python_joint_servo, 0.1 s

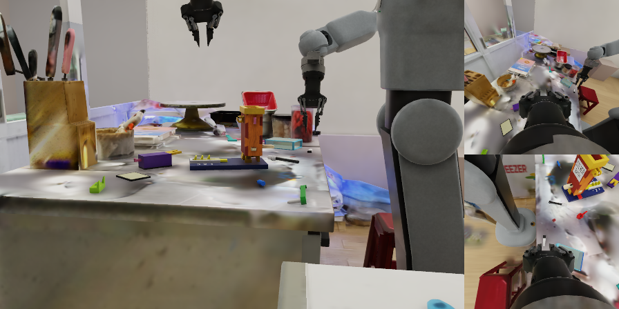R joints -128 8 64 122 11 -19 -59, 244 -305 65, 2 35 -94, 100 -5 0, 25. L joints 127 37 -79 -97 -90 20 38, 511 48 317, 16 -77 -61, -95 -30 13, 20. Camera 256 1110 236, 17 -97 -18, -99 -17 0
right.servo_j([-2.237, 0.144, 1.121, 2.133, 0.194, -0.327, -1.025])
right.gripper.move(0.025)
left.servo_j([2.212, 0.651, -1.385, -1.690, -1.566, 0.349, 0.664])
left.gripper.move(0.020)

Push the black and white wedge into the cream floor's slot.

right.servo_j([-2.254, 0.088, 1.058, 2.113, 0.225, -0.316, -0.926])
right.gripper.move(0.024)
left.servo_j([2.211, 0.652, -1.383, -1.690, -1.566, 0.348, 0.664])
